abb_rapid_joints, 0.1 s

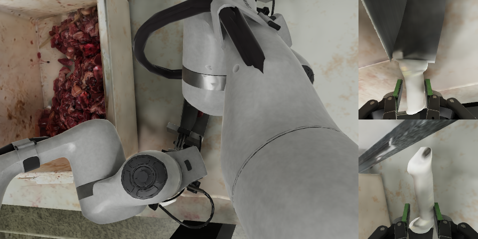R joints 26 55 11 -91 124 174 -75, 596 136 82, 40 50 -77, -14 -80 -59, 42. L joints -113 -62 131 -150 98 123 -51, 255 236 25, -23 15 -96, -34 -94 -7, 41. Camera 453 -14 841, -6 28 -96, -2 -96 -28
T_ROB_R: MoveAbsJ [26.4,55.4,10.7,-90.9,123.7,173.9,-74.8], vmax, fine, tool0;
T_ROB_R: g_MoveTo 41.5;
T_ROB_L: MoveAbsJ [-112.6,-62.0,131.4,-149.7,98.2,122.7,-50.9], vmax, fine, tool0;
T_ROB_L: g_MoveTo 40.9;

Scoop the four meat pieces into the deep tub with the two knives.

T_ROB_R: MoveAbsJ [24.3,50.9,8.5,-98.3,126.8,169.6,-78.9], vmax, fine, tool0;
T_ROB_R: g_MoveTo 2.5;
T_ROB_L: MoveAbsJ [-112.0,-61.9,131.6,-149.6,98.0,123.5,-50.1], vmax, fine, tool0;
T_ROB_L: g_MoveTo 0.9;
